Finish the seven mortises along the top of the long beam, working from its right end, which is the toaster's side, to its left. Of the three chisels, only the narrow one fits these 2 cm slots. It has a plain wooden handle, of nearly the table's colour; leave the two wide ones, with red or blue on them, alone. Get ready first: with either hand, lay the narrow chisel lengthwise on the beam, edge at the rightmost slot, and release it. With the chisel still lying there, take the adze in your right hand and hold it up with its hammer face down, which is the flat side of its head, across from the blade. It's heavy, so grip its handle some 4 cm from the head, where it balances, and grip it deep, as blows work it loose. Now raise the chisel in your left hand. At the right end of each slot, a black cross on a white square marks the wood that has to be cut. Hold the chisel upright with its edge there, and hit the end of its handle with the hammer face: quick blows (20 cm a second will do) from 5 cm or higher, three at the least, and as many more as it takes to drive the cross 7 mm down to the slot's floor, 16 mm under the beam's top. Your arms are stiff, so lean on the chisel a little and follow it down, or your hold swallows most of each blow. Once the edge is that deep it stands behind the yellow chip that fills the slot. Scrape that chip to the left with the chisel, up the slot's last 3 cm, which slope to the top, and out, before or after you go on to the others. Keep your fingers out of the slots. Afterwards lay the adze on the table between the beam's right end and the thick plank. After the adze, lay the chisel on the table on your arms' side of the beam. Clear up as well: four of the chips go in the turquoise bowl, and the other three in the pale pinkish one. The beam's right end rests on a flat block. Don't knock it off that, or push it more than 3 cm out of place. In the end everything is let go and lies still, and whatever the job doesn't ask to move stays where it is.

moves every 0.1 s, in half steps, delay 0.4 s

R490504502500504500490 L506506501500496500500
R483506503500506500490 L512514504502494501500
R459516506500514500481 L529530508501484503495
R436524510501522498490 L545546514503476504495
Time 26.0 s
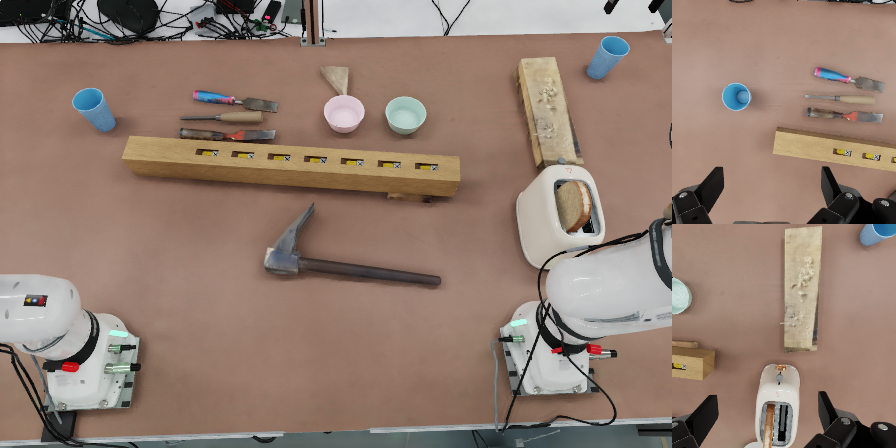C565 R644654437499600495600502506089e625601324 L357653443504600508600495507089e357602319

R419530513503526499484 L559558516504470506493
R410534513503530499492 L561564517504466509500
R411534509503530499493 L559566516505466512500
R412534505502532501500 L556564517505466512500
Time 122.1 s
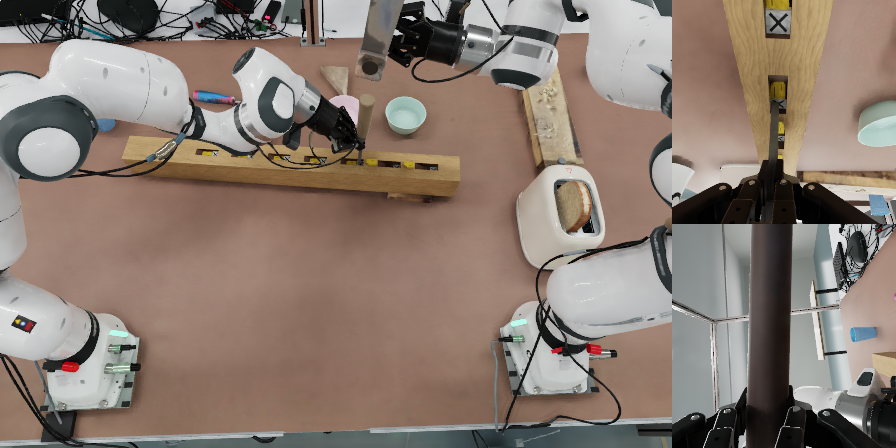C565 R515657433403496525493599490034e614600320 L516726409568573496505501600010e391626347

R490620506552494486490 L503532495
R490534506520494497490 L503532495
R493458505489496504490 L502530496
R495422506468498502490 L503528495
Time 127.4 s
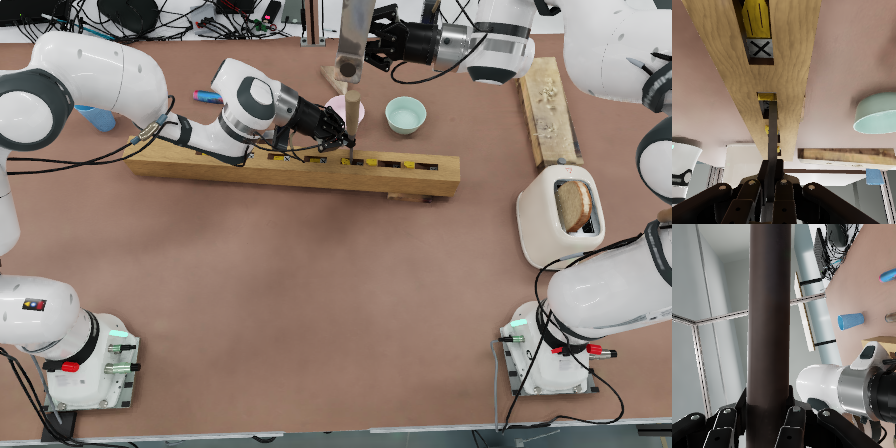C565 R503661433402503520499598481034e612602325 L509728412580559492508502600010e377631358

R464490513502506505490 L452468489
R464492513502506505490 L463458488
R464492513502506505490 L463448493506498505490
R464492513502506505490 L461438494508496511491
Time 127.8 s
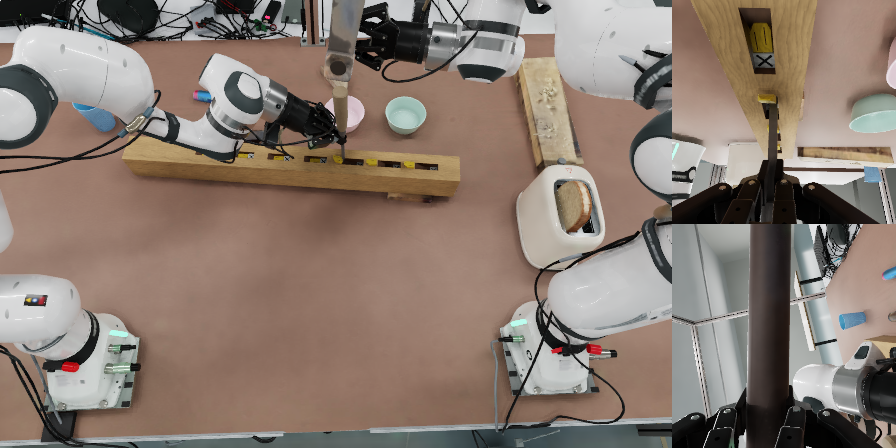C565 R498661433402503520499598480034e610603327 L504725413581559492508502600010e373628357

R466494514502506505490 L453452496510494516491
R470494514504506506490 L446470495510494521491
R474494512504506506490 L444488496509496522491
R481494511504506506490 L451494495508496520491
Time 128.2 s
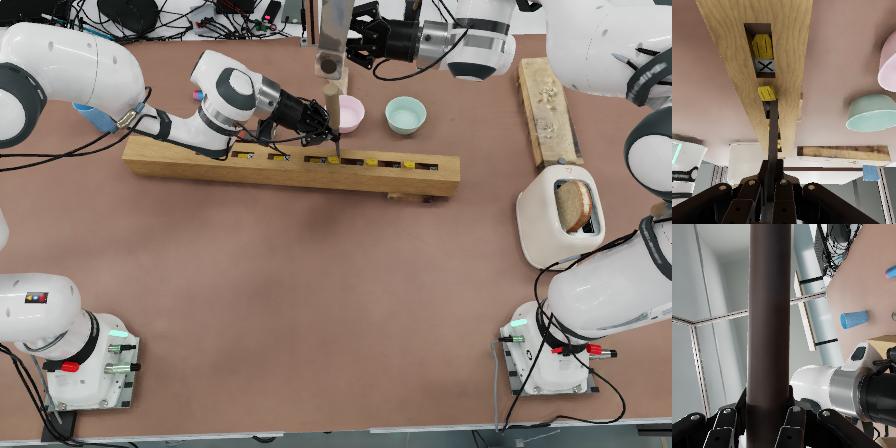C565 R494661434402503520499598480034e609603329 L500723414580559493508501600010e371625354

R486494511504506506490 L465498494504498513491
R488492510504506504490 L478500491502498510491
R491492509504506504490 L484502492501498507491
R489492508504506504490 L487502491502498505491
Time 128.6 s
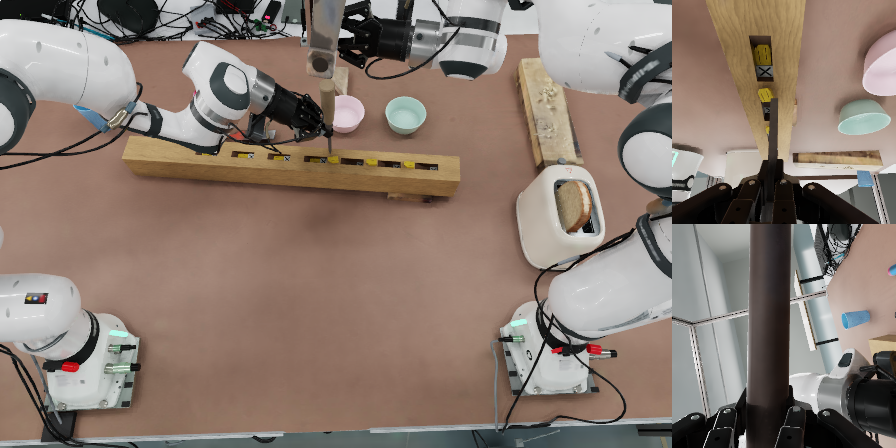C565 R490661435402503520498598480034e608604331 L495720414576565497506498600010e371620349

R490494506504506504490 L488502492
R488494505504506504490 L491502495500498504491
R491496504504506504490 L492498498
R491494504504506504490 L493494501
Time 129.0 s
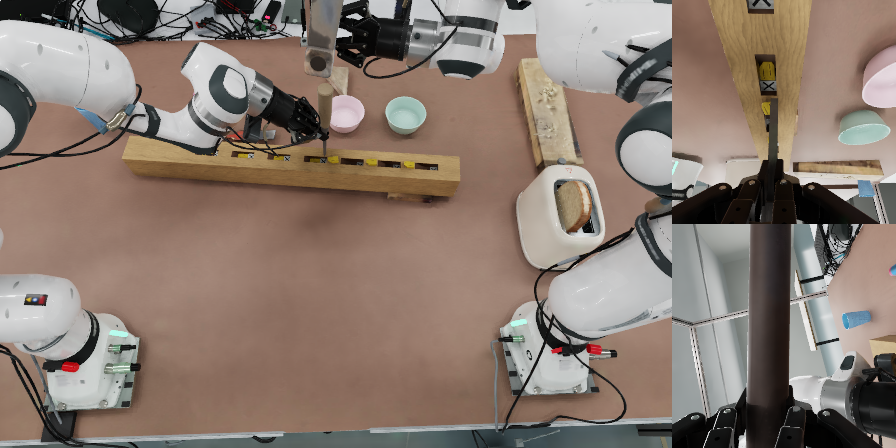C565 R489661435402503520498598479034e608605332 L493723413574568497506499600010e372619348

R493494505504506504490 L495490502
R492494507504506504490 L495490502
R495496506503504504490 L495490502
R497498505 L495490502
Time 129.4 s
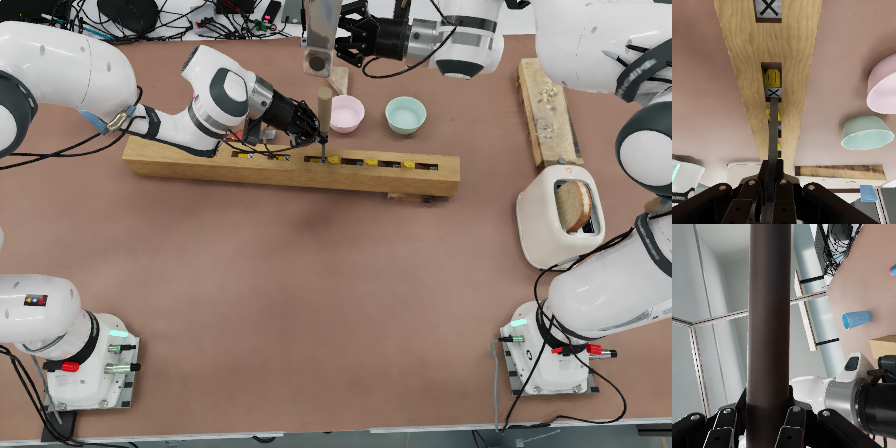C565 R489661435402503520498598479034e608605332 L493725412573568496506500600010e372619348

R502498505 L495488502
R504498504 L496488500
R505498503 L496490500
R504498502 L496494498
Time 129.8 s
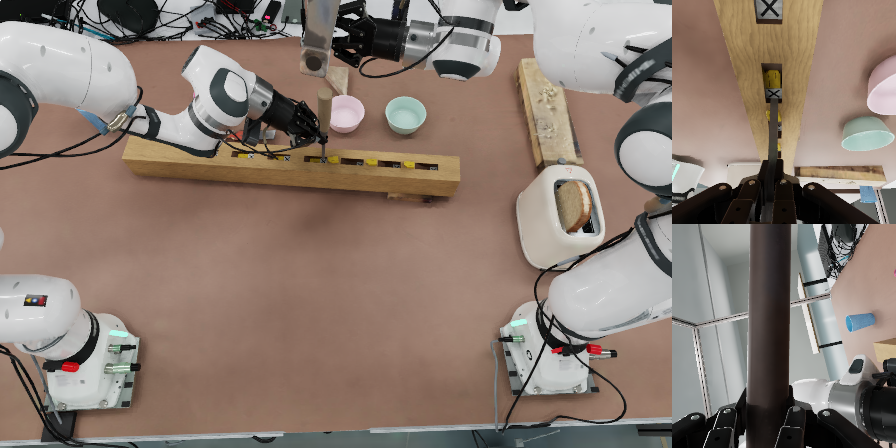C565 R488660435402501522497598481034e608605332 L493725412573568496505500600010e372619348

L496500496
L496504496
R498498495 L497504496
R500500496 L500504500
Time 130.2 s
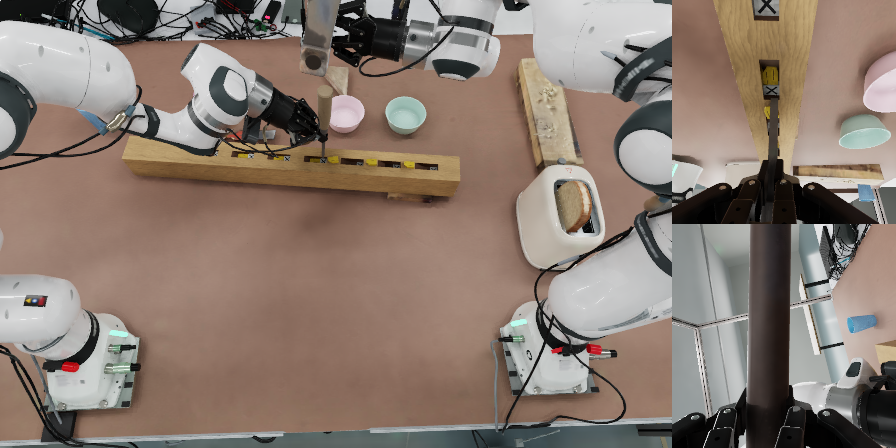C565 R488660436403501523496598481034e608605333 L492723413573569497505499600010e373619347

hold
hold
hold
L503506499
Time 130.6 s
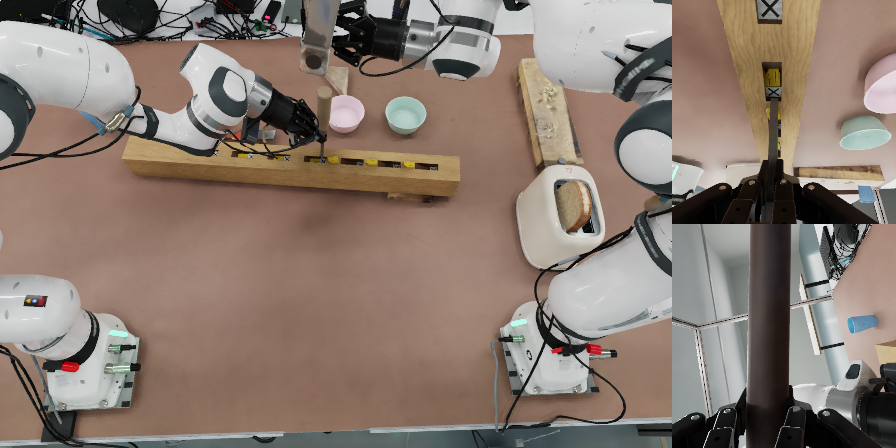C565 R488660436403500523496598481034e608605333 L492723412572569497505499600010e373618346

L504514497499500497491
L504520496497500496491
L504526496496500496491
L506528496496500496491
L508528497495500493491
L509524500496500494491
L510522498495500493491
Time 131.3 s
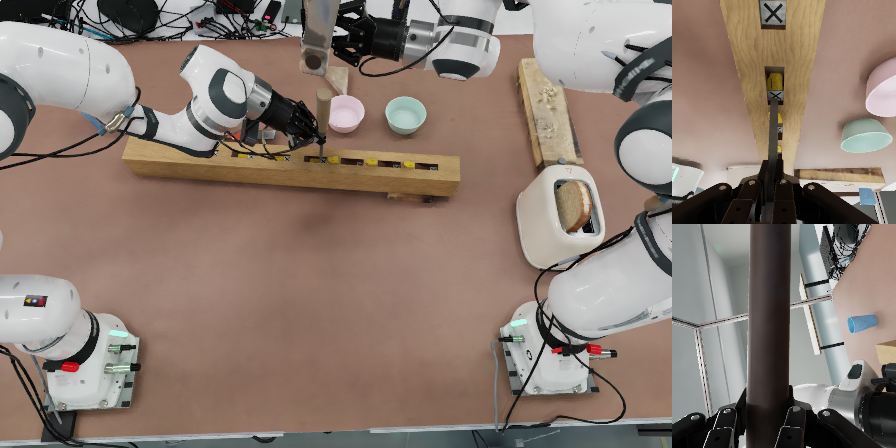C565 R488660436403500523496598481034e608605333 L491725412571570497505499600010e373618346

L511528496495500493491
L510534494495502493491
L510534494495502493491
L510534494495502493491
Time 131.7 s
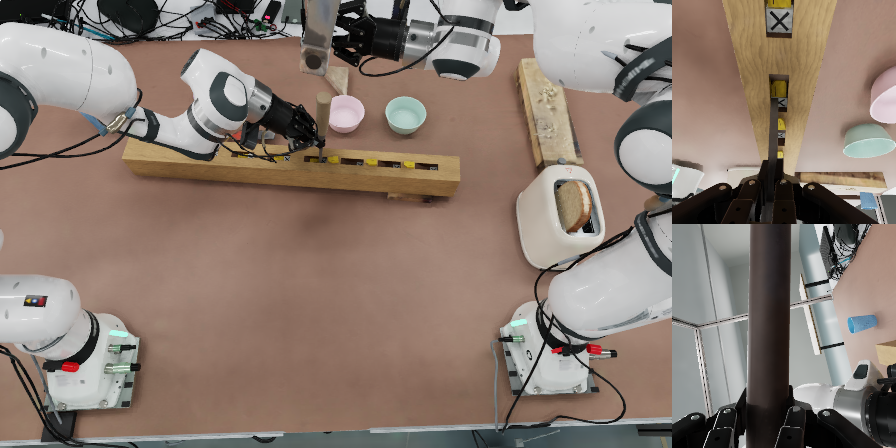C565 R488660436403500523496598481034e608605333 L491727411571570496504501600010e373619347

L510534494495502493491
L510534494495502493491
L510534494495502493491
L510534494495502493491
L510534494495502493491
L510534494495502493491
L510534494495502493491
R503500495 L510534494495502493491
R508500493 L510534494495502493491
R507530495518500496490 L510534494496502494491
R507558495533500492490 L510534494496504494491
R504584497546502489490 L510534494496504494491
R499602502550502490490 L510534494496504494491
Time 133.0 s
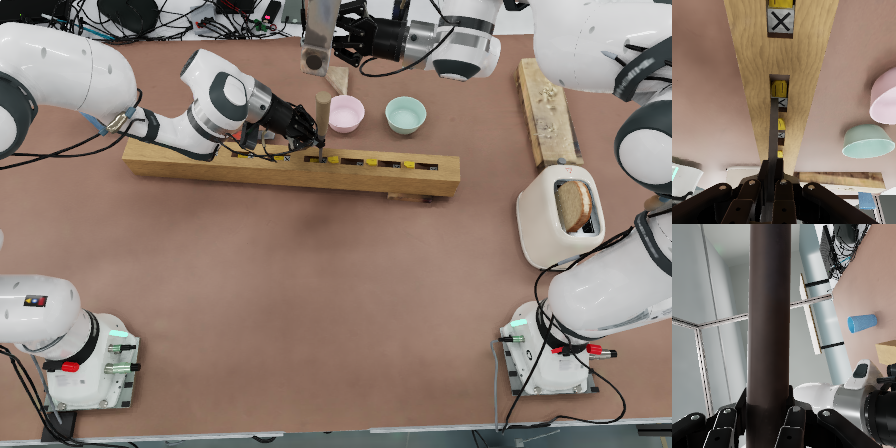C565 R488660436403500523496598481034e608605333 L491727411572570496504501600010e373619347

R495608506552502490490 L510534494496504494491
R491610509552500490490 L510534494496504494491
R488532510519500498490 L510534494496504494491
R487462507488502501490 L512532495496504494491
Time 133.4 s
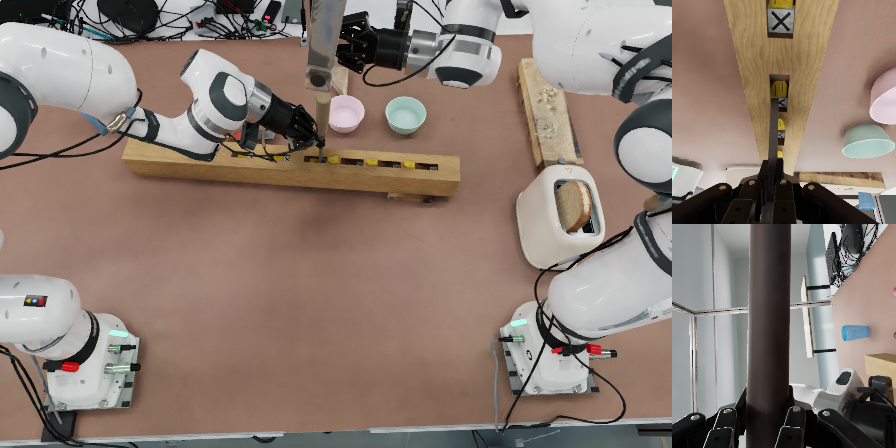C565 R490667434403501522501600498034e608605334 L491727411572570496504501600010e373619347

R488422505468502502490 L511530492496504494491
R487384503453502505490 L511530492496504494491
R487402495447500507490 L511530492496504494491
R485438490445498506490 L511530492496504494491
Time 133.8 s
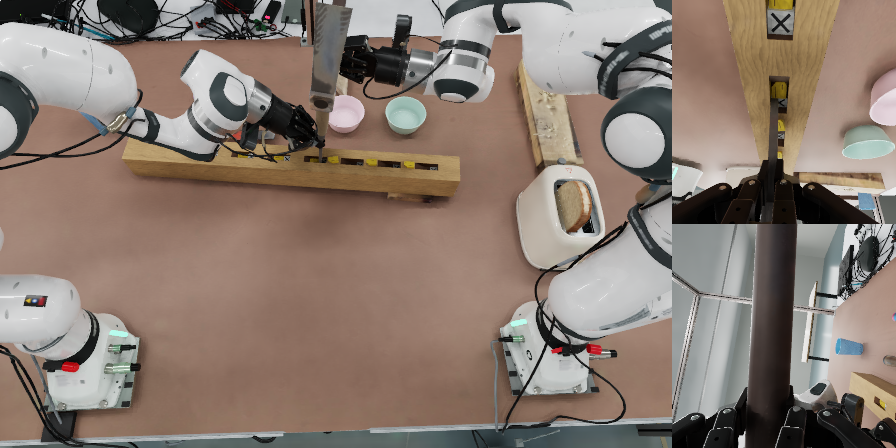C565 R490675435403497522501599516034e607608338 L491727411572570496503502600010e373619348

R486512488477496497490 L511530492496504494491
R488572494507496490490 L511530492496504494491
R488614496530498484490 L511530492496504494491
R489630499545498482490 L511530492496504494491
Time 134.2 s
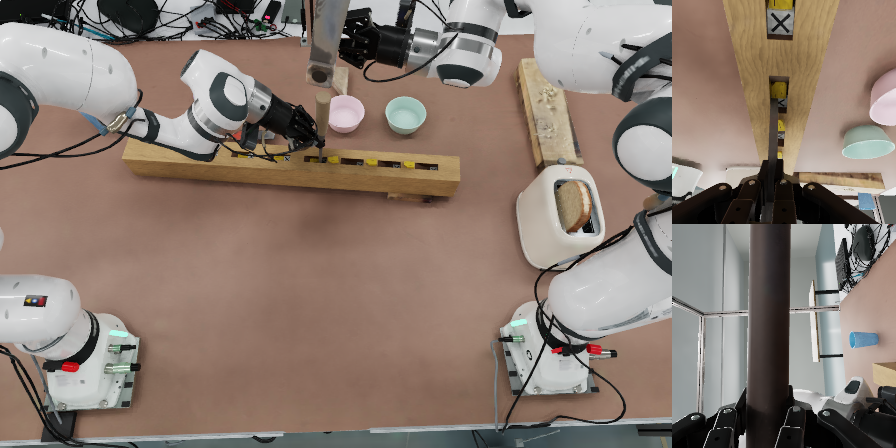C565 R491661436403497524495600495034e608605334 L491727411572570496503502600010e373619348

R487628503550498485490 L511530492496504494491
R487618504552498486490 L511530492496504494491
R486532506520498497490 L511530492496504494491
R486462506488500501490 L513528493496504494491
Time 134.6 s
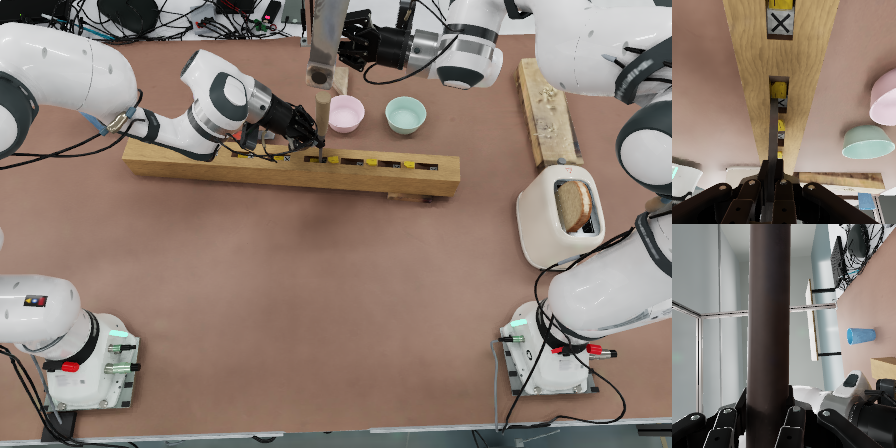C565 R491666435403499524499600498034e608605333 L491727411572570496503502600010e373619348

R487428504467500499490 L511526492496504494491
R487396500453500503490 L511526492496504494491
R487418495447498507490 L511526492496504494491
R486456488445496506490 L511526492496504494491
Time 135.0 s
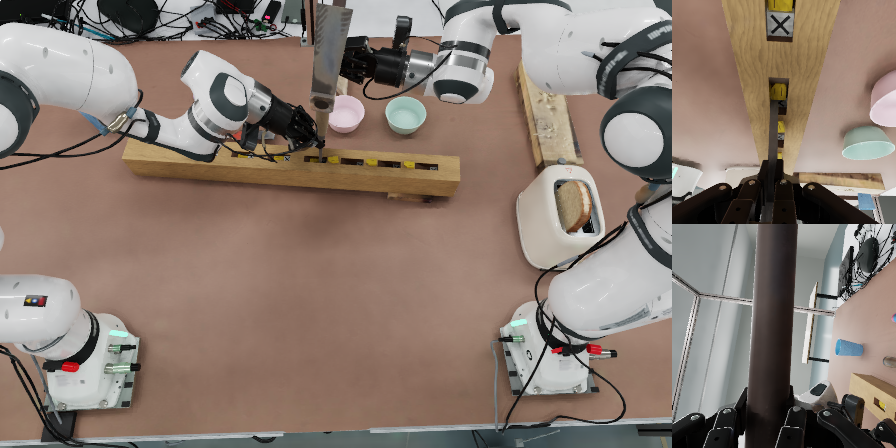C565 R491676435403497523501599516034e607608339 L491728411572570496503502600010e373619348

R487526487477496497490 L511526492496504494491
R487582491508498488490 L511526492496504494491
R489618495531498482490 L511526492496504494491
R487630498543498481490 L511526492496504494491
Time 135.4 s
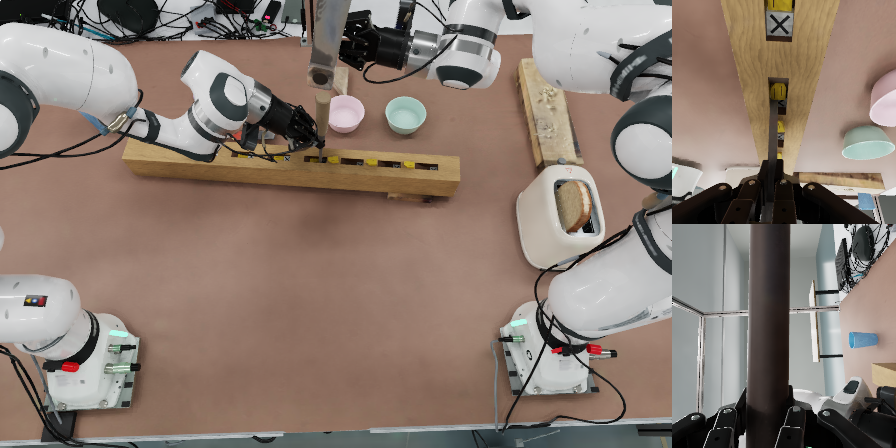C565 R491663437403496524495600495034e608606334 L491728411572569496503502600010e373619348

R486626502548498484490 L511526492496504494491
R483616503551498488490 L511526492496504494491
R483534503520498497490 L511526492496504494491
R487478504491500495490 L511522492496504494491
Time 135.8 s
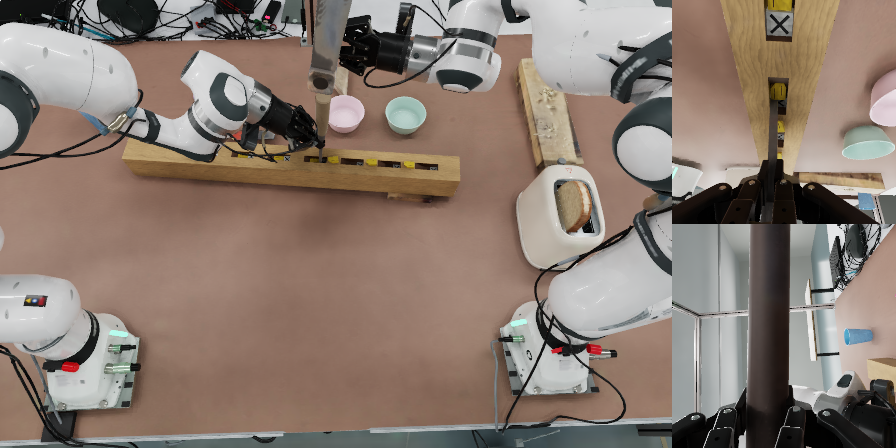C565 R491669435403499524499600499034e608606335 L491728411572569496503502600010e373620348

R487434503468500497490 L512518490498504495491
R487388500454500502490 L512518490498504495491
R486396493448498505490 L512518490498504495490
R487424487445496506490 L512518490498504495491
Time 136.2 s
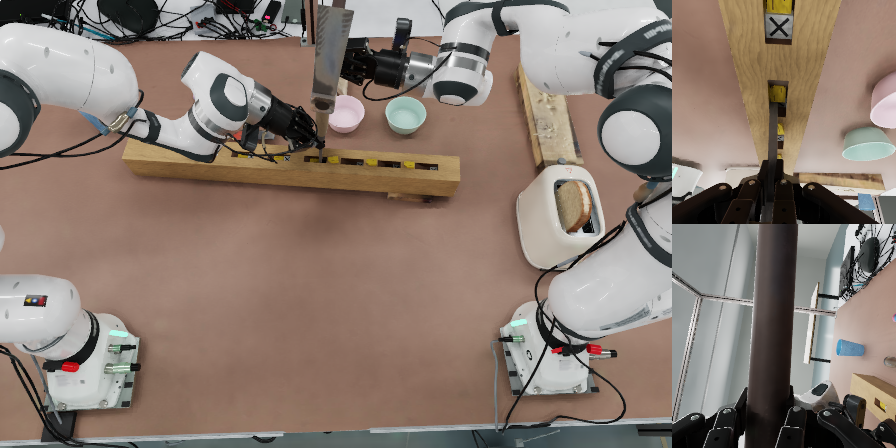C565 R491677435403496523500599516034e607608340 L491729412572569496503502600010e372620349

R486470484461496502490 L512518490498504495491
R488506489475496496490 L512518490498504495490
R489526495488496494490 L512518490498504495490
R490530497490498493490 L512518490498504495491
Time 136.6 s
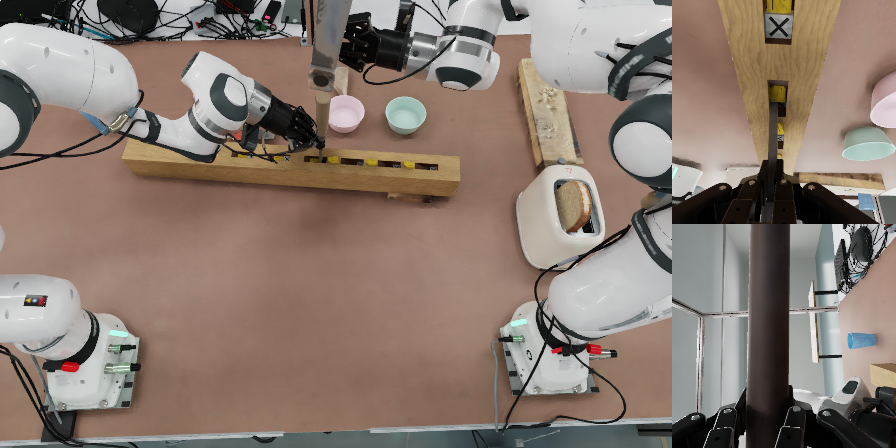C565 R491664437403497524495600495034e608606335 L491729412572569496504502600010e372620349

R489524499492498494490 L512518490498502495491
R488520501494498495490 L512518490498502495491
R488514501496498496490 L512518490498502495491
R490506502 L512518490497502496491
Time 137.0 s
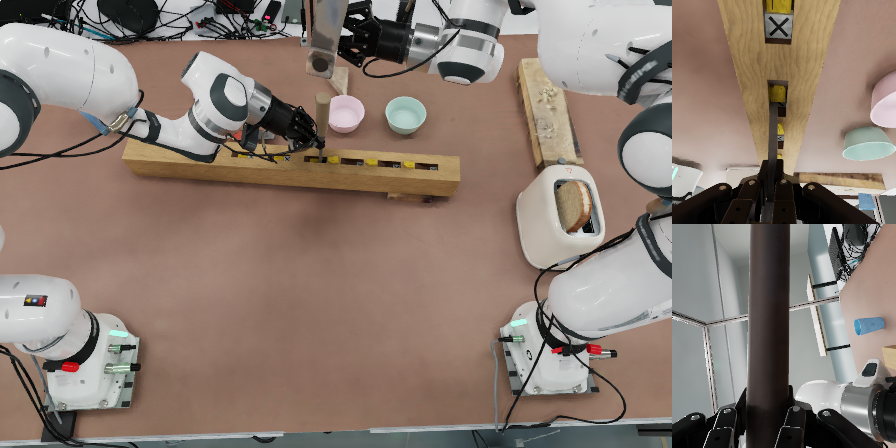C565 R490659435403497524493598484034e608604331 L491729411572569496504502600010e372620349

R491500504 L512518490497502496491
R493496505 L512518490497502496491
R496494507 L512518490497502496491
R497496505 L511518492497502496491
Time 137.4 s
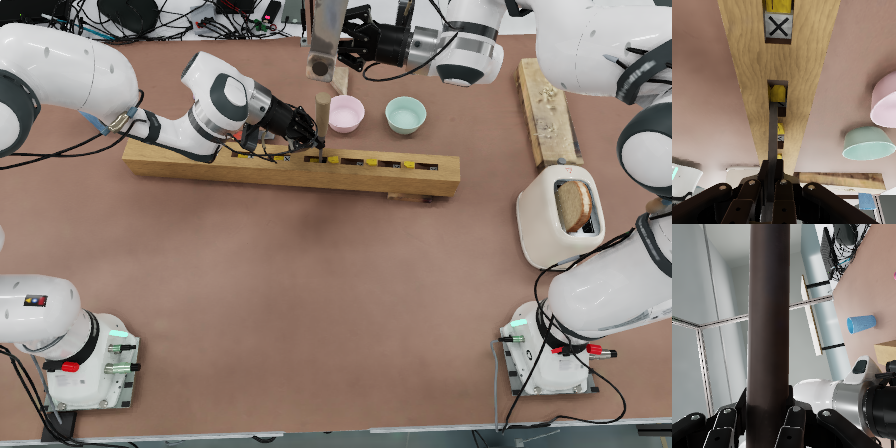C565 R490662434403500523495598481034e608604332 L491729411572569496504502600010e372620349

L511518492497502496491
L511518492497502496491
L511518492497502496491
L511518492497502496491
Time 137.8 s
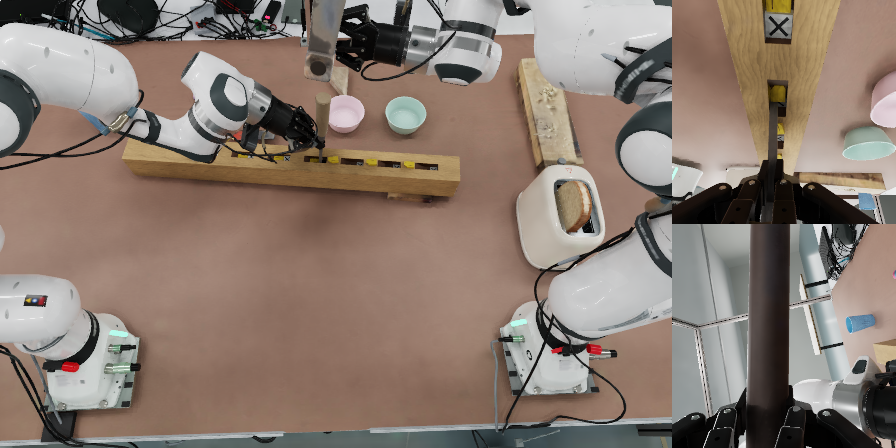C565 R489662435403500523496598481034e608605332 L491729411572569496504502600010e372620349

L511518492497502496491
L511518492497502496491
R498500499 L512518490497502487491
R496500500 L513518491497502480491
R488500501 L511516492497502476490
R481500502 L510516494497502476490
R473498504 L503508499497504483490
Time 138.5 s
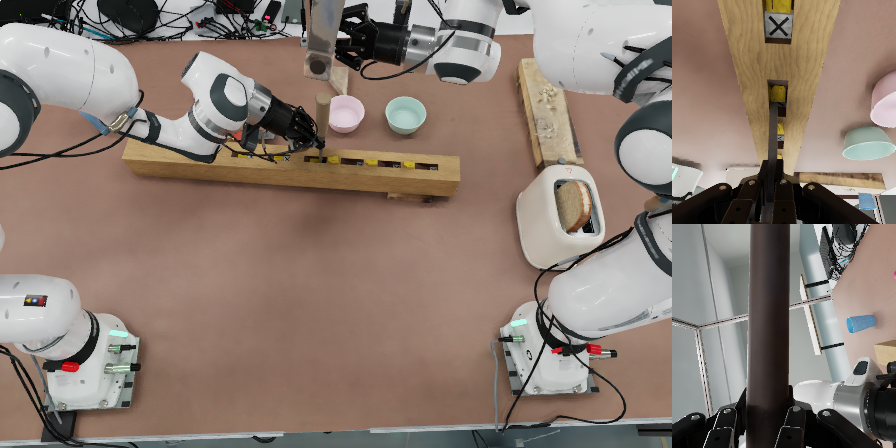C565 R489662435403500523495598481034e608605333 L491729411572569496504502600010e372620349

R468498506 L497498505501506489490
R467498508 L487494507503506495490
R468498511 L478488512504506496491
R468498511 L467486512504504497491
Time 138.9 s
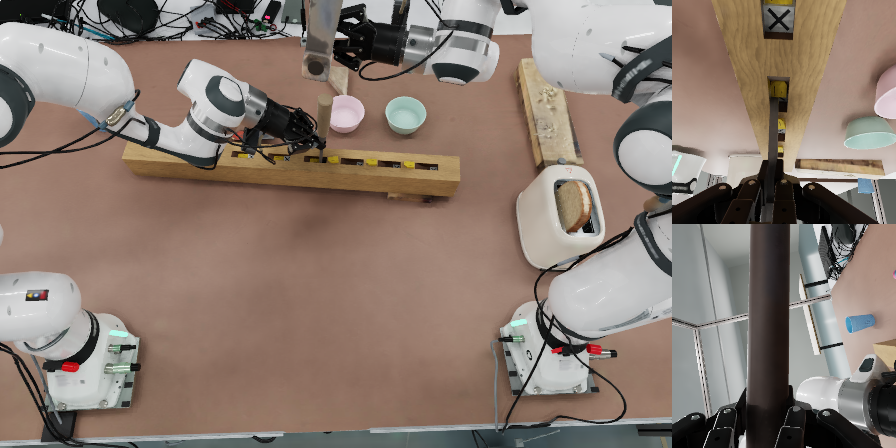C565 R487662435403501523496598481034e607605333 L492728411579562495505502600010e368623353

R470498511 L457484510
R470498511 L452478507
R470498511 L450472502
R470496511 L449466499
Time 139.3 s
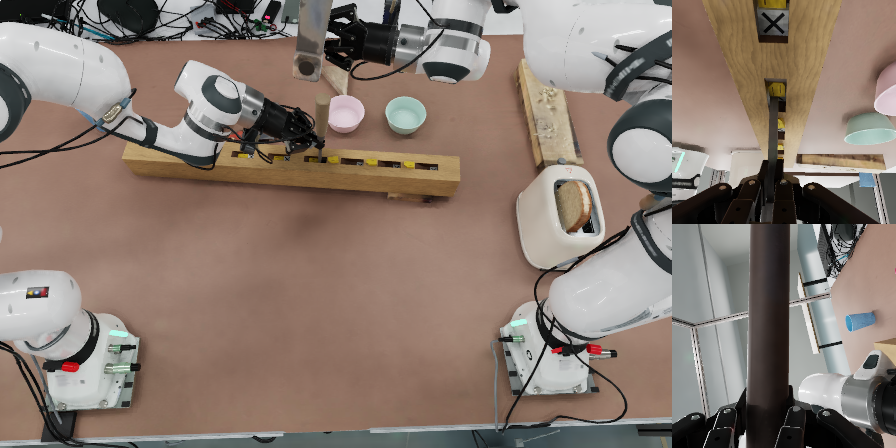C565 R483662435402501522497598481034e606606335 L490728412580560494506502600010e366624354

R468496511 L446464495
R467496512 L445468494
R467496512 L440472494
R467496512 L446478495
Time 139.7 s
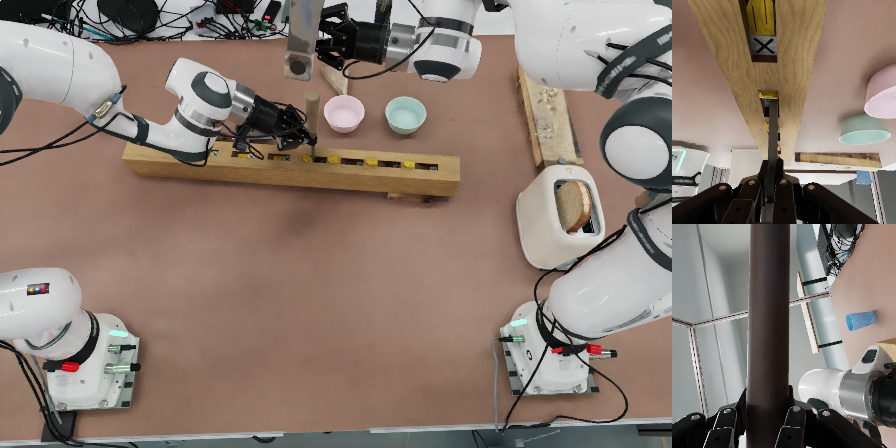C565 R479662435402502522497598480034e604607337 L485728414581558494506502600010e362624354

R467498512 L451484495
R467498512 L462470494
R467498512 L474454494
R467496512 L468448497507500508491
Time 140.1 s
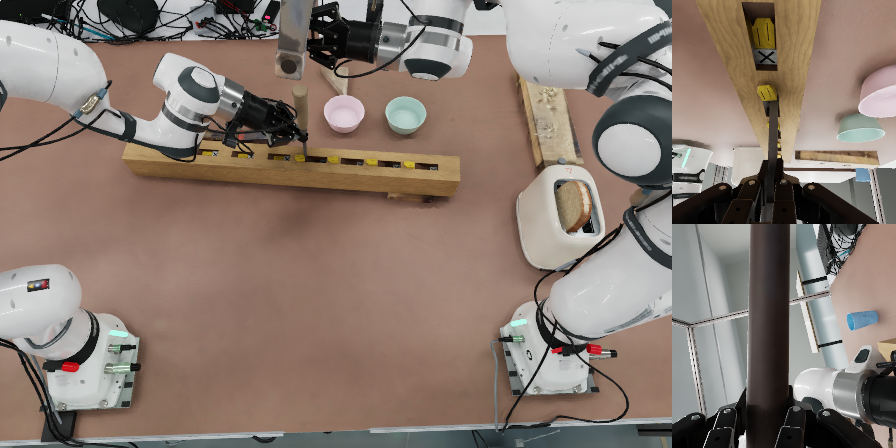C565 R474662436402502522497598480034e603609339 L480725415581558493507502600010e359621351

R467496512 L458444503512498517491
R476496512503504504490 L460454500510498516491
R478496512503504504490 L456474498508498520491
R481498511503504504490 L453492496505498521491
